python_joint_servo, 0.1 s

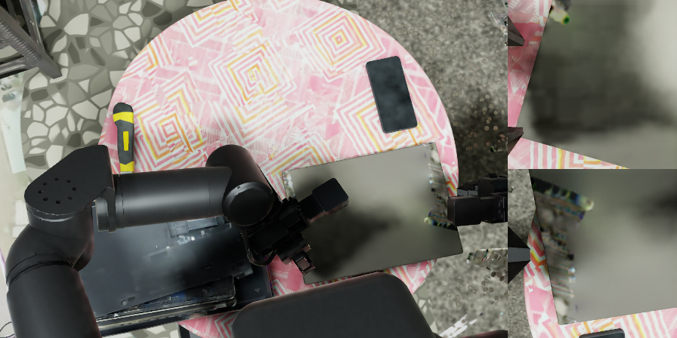R joints -71 -94 128 -120 -7 19 8, 222 -394 52, 31 16 -94, 95 -12 29, 0. L joints -65 18 -107 -101 102 56 30, 183 -43 53, -19 -22 -96, -91 -32 25, 77. Camera 148 45 1139, 18 -4 -98, -19 -98 0
right.servo_j([-1.239, -1.636, 2.238, -2.097, -0.121, 0.327, 0.137])
right.gripper.move(0.000)
left.servo_j([-1.129, 0.319, -1.859, -1.770, 1.787, 0.973, 0.527])
left.gripper.move(0.077)

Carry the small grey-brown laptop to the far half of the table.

right.servo_j([-1.218, -1.561, 2.267, -2.026, -0.158, 0.307, 0.080])
left.servo_j([-1.100, 0.294, -1.884, -1.717, 1.729, 0.959, 0.480])
left.gripper.move(0.078)
